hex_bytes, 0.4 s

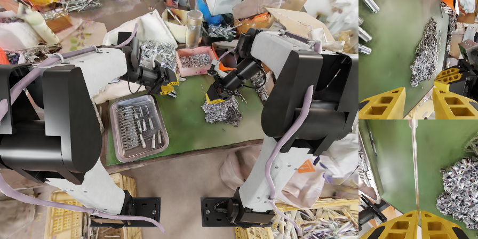R 116 464 304, -56 81 -16, 78 58 22, 2. L -20 433 349, 78 60 19, 59 -80 13, 28. Camera 550, 0 90 44, 100 0 0

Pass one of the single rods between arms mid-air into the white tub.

8415F799AA757E287EFFC80380280880D8057F5B2B
